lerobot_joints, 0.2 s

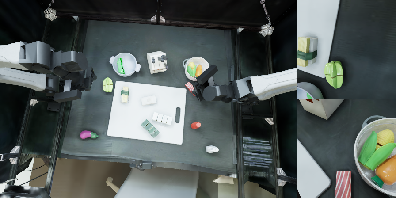R joints 4 65 24 -19 34 46, 34 -226 25, 49 50 -72, 69 -72 -3, 46. L joints 12 57 51 -69 10 88, 35 274 132, -14 -27 -95, -14 96 -26, 57. Camera -199 12 827, 21 0 -98, 4 -100 1
{"right_j1.pos": 3.6, "right_j2.pos": 65.4, "right_j3.pos": 24.5, "right_j4.pos": -18.7, "right_j5.pos": 33.6, "right_j6.pos": 46.2, "right_grip.pos": 62, "left_j1.pos": 11.8, "left_j2.pos": 56.9, "left_j3.pos": 51.0, "left_j4.pos": -69.2, "left_j5.pos": 9.8, "left_j6.pos": 88.2, "left_grip.pos": 77}

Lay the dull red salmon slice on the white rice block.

{"right_j1.pos": 2.7, "right_j2.pos": 71.1, "right_j3.pos": 27.4, "right_j4.pos": -17.0, "right_j5.pos": 32.9, "right_j6.pos": 46.2, "right_grip.pos": 62, "left_j1.pos": 11.8, "left_j2.pos": 56.9, "left_j3.pos": 51.0, "left_j4.pos": -69.2, "left_j5.pos": 9.8, "left_j6.pos": 88.2, "left_grip.pos": 77}
